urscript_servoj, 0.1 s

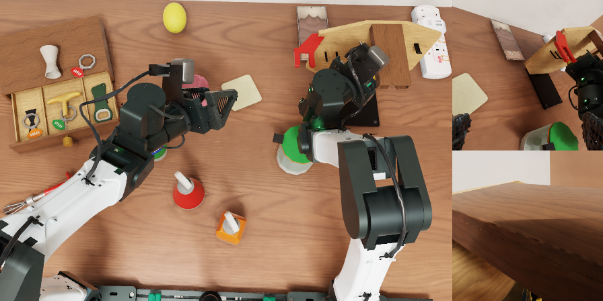R joints 9 118 55 63 57 1, 489 -327 176, 65 -76 0, -76 -65 0, 8. L joints -27 89 47 22 19 -37, 390 -1 198, 66 -68 -32, -38 -67 64, 85. Camera 47 -26 869, 32 1 -95, 3 -100 0
servoj([0.1554, 2.0599, 0.9527, 1.1030, 1.0034, 0.0091]) # right
rq_move(234) # right
servoj([-0.4768, 1.5574, 0.8265, 0.3919, 0.3298, -0.6388]) # left
rq_move(27) # left

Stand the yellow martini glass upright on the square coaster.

servoj([0.1830, 1.9380, 0.7782, 1.1730, 1.0266, 0.0082]) # right
rq_move(255) # right
servoj([-0.5311, 1.5344, 0.6649, 0.6740, 0.3402, -0.8677]) # left
